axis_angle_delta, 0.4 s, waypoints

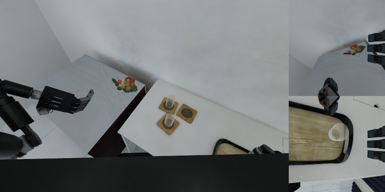R 81 -823 178, 10 17 -98, 92 36 16, 114, tips -110 -43 143, -160 -172 130, -136 -195 130, -108 -213 123. L 476 427 432, 90 30 -31, 29 -95 -9, 114, tips -112 41 144, -161 174 130, -136 197 129, -110 216 121. Base. Camera 43 -2 1006, 59 -1 -81, -2 -100 0

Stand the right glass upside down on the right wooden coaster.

right position: -0.2 0.4 -9.2; rotation: 0.28 0.88 0.40 0.1; thumb: 0.1 -0.1 0.0; index: 0.0 0.1 0.0; middle: 0.0 0.0 0.0; ring: 0.0 0.1 0.0
left position: 0.0 0.0 0.0; thumb: 0.0 0.0 0.0; index: 0.0 0.0 0.0; ring: 0.0 0.0 0.0
base: 0.0 0.0 0.0
